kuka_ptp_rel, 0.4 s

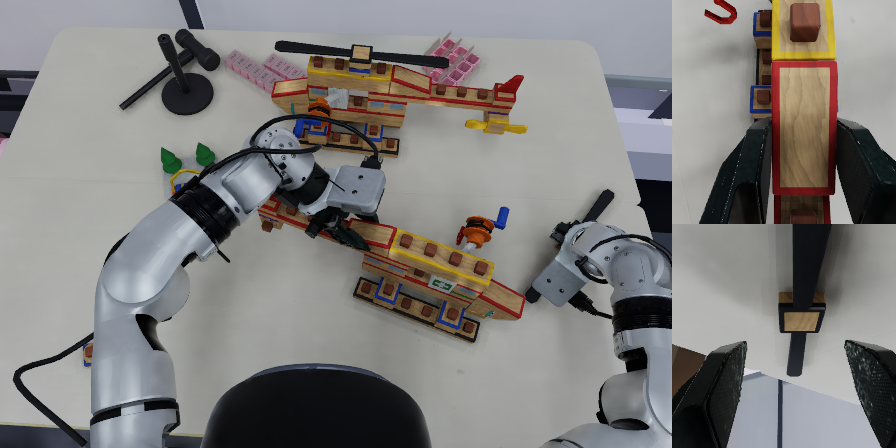R joints -45 -68 32 31 -63 -42 49, 328 -369 53, 35 -34 -87, 67 75 -2, 55. L joints -92 32 -74 35 -45 11 -74, 303 -44 144, -26 -66 -71, -93 37 0, 31. Camera 63 -5 700, 42 1 -91, 1 -100 0

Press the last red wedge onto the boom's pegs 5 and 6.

R: GRIP(55.9)
L: PTP_REL {A1 0.82, A2 0.41, A3 0.81, A4 0.26, A5 -0.47, A6 -1.10, A7 -0.10}
L: GRIP(0.0)
